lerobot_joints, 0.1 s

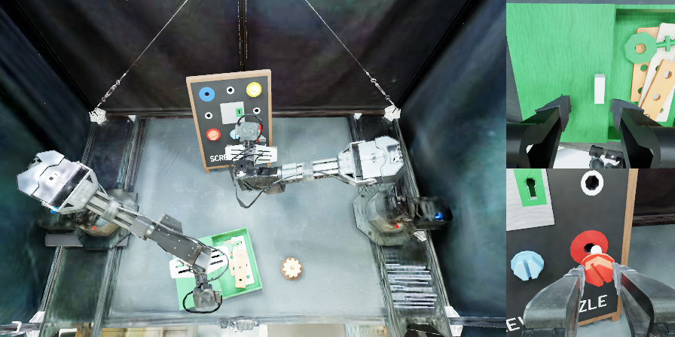R joints -3 26 -4 -64 87 107, 212 -37 178, 89 -15 -43, -12 -99 10, 23. L joints -25 12 9 0 70 50, -161 114 100, 1 3 -100, 25 -97 -2, 36. Camera -286 -20 962, 44 -1 -90, -1 -100 0
{"right_j1.pos": -3.2, "right_j2.pos": 25.8, "right_j3.pos": -4.4, "right_j4.pos": -63.8, "right_j5.pos": 86.9, "right_j6.pos": 107.1, "right_grip.pos": 40, "left_j1.pos": -25.3, "left_j2.pos": 12.3, "left_j3.pos": 8.9, "left_j4.pos": -0.2, "left_j5.pos": 70.4, "left_j6.pos": 49.5, "left_grip.pos": 61}

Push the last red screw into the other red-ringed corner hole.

{"right_j1.pos": -3.1, "right_j2.pos": 26.2, "right_j3.pos": -4.4, "right_j4.pos": -63.5, "right_j5.pos": 86.9, "right_j6.pos": 106.8, "right_grip.pos": 0, "left_j1.pos": -25.1, "left_j2.pos": 12.3, "left_j3.pos": 8.3, "left_j4.pos": 0.1, "left_j5.pos": 70.3, "left_j6.pos": 49.0, "left_grip.pos": 61}
